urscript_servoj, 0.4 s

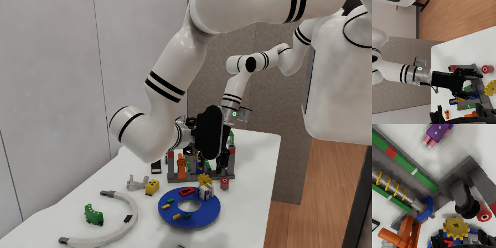R joints 38 105 50 88 -129 61 163, 311 4 67, 16 47 -87, -95 32 0, 61. L joints -65 -77 45 -48 -59 -86 240, 323 111 210, 0 -91 -41, -5 41 -91, 61. Camera 117 763 515, 32 -88 -37, -94 -34 0
servoj([0.6682, 1.8311, 0.8783, 1.5411, -2.2551, 1.0574, 2.8459]) # right
rq_move(2) # right
servoj([-1.1268, -1.3457, 0.7841, -0.8449, -1.0253, -1.5066, 4.1805]) # left
rq_move(3) # left

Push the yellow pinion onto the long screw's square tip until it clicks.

servoj([0.6870, 1.9085, 0.8527, 1.3952, -2.2735, 0.9778, 2.7963]) # right
rq_move(0) # right
rq_move(1) # left
